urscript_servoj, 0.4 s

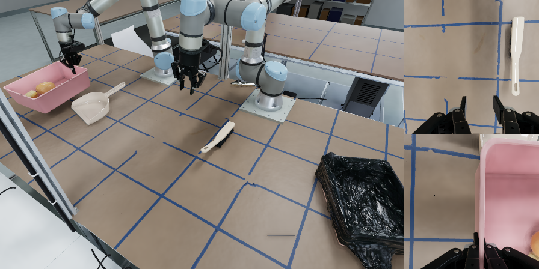R joints 42 -82 112 -124 -84 -143, 466 -650 142, 12 2 -99, 99 9 12, 4. L joints -94 -93 -92 -84 83 -185, 506 173 299, 0 -13 -99, -1 99 -13, 45. Camera 1158 643 763, -64 -40 -65, -53 85 0
servoj([0.7320, -1.4394, 1.9478, -2.1638, -1.4700, -2.5029]) # right
rq_move(242) # right
servoj([-1.6426, -1.6249, -1.6046, -1.4578, 1.4572, -3.2322]) # left
rq_move(124) # left

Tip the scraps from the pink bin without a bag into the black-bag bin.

servoj([1.0342, -1.4497, 1.8908, -2.0815, -1.4535, -2.6845]) # right
rq_move(255) # right
rq_move(123) # left
